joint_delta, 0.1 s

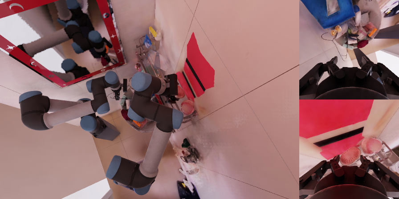R joints -153 -75 34 -71 -123 65, 512 -45 697, 53 -34 -77, -67 -73 -14, 71. L joints -205 -116 116 -88 -90 17, 326 300 312, -2 1 -100, -67 -74 0, 85. Camera 214 -149 1527, 19 20 -96, 72 -69 0

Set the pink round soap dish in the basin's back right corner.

R517473538432472437460
